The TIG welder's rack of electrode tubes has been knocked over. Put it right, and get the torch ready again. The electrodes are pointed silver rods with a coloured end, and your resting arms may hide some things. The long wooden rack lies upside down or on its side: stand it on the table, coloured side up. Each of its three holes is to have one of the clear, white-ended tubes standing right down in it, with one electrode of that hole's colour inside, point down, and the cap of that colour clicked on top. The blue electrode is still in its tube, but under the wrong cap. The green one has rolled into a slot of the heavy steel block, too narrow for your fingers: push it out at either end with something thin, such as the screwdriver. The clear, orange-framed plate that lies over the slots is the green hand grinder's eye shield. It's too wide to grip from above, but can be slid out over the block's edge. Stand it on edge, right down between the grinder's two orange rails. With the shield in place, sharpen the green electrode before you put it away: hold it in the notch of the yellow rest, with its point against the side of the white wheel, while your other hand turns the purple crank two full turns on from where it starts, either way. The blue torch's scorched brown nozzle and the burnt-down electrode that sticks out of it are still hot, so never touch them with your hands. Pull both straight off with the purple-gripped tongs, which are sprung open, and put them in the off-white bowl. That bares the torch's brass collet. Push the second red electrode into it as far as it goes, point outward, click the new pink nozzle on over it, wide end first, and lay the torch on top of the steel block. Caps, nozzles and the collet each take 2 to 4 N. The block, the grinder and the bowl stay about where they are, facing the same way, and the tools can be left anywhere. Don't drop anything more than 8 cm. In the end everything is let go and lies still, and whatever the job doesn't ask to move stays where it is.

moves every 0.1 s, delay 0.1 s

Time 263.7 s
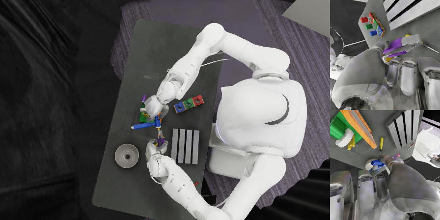C578 R489802303506598483599497516013e555756391 L492816276541579545411545502028e551746192

hold
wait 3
L501501498
L501501496
L501502495
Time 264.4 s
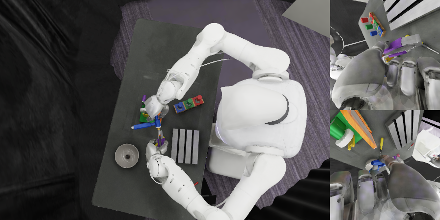C578 R489802303506598483599497516013e555756391 L493816275542579545411546502028e551746192

L501502495
L501502495
L501503495
L501503495
